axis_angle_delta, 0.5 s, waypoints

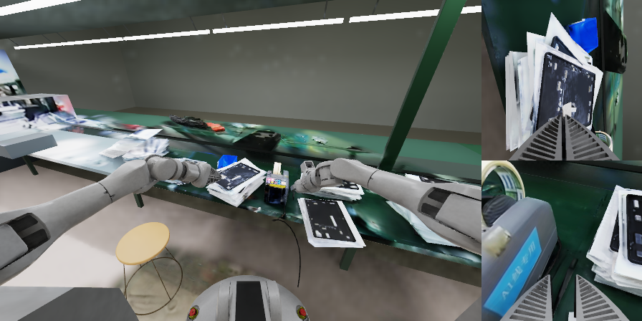R 519 -262 52, 69 6 -72, 7 -100 -2, 29. L 472 134 161, 69 -46 -56, 47 -31 83, 1. Base. Camera -244 25 614, 89 0 -45, 0 -100 -1

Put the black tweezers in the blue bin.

right position: 2.3 0.1 -3.4; rotation: 0.39 -0.80 -0.45 0.2; gripper: 2.9
left position: 0.0 0.0 0.0; gripper: 0.0
base: 0.0 0.0 0.0
